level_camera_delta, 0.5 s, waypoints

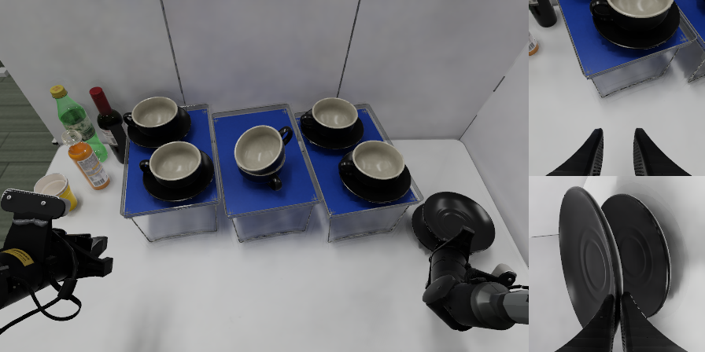R 379 642 312, 45 55 71, -31 84 -45, 4. L -264 467 233, 14 75 65, 98 -1 -20, 21. Camera 732, 0 79 61, 100 0 0

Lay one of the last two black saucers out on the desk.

R501483436481471511496 L500501499500500500501
